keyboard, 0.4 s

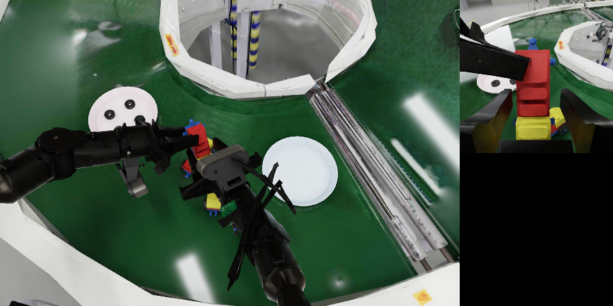R -62 585 287, -48 25 84, 87 10 47, 49. L -80 559 300, 88 38 30, 46 -48 -75, 29. Camera 748, -1 90 43, 100 1 0

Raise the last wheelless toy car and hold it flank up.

R> f1 L> x29
